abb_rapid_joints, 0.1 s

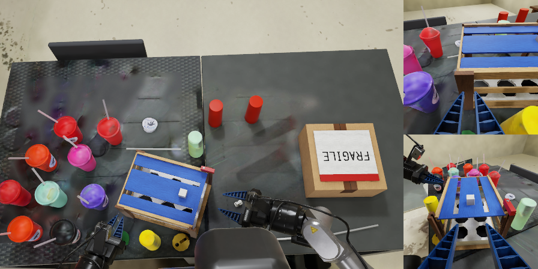R joints 6 -52 13 -133 89 -41 38, 284 -41 235, 32 88 -35, 94 -35 -1, 43. L joints 52 30 12 -132 -81 -24 -19, 253 298 166, 86 -27 -42, -30 -95 0, 15. Camera 67 30 1308, 38 -1 -92, -3 -100 -1
T_ROB_R: MoveAbsJ [5.7,-51.9,13.2,-132.9,89.3,-41.0,37.6], vmax, fine, tool0;
T_ROB_R: g_MoveTo 43.3;
T_ROB_L: MoveAbsJ [52.3,30.4,11.9,-132.3,-80.7,-24.0,-19.1], vmax, fine, tool0;
T_ROB_L: g_MoveTo 14.9;

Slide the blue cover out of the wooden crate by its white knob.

T_ROB_R: MoveAbsJ [-4.8,-42.6,23.1,-127.6,102.7,-42.7,45.6], vmax, fine, tool0;
T_ROB_R: g_MoveTo 44.0;
T_ROB_L: MoveAbsJ [50.6,31.5,12.2,-131.3,-80.9,-24.0,-20.3], vmax, fine, tool0;
T_ROB_L: g_MoveTo 16.0;
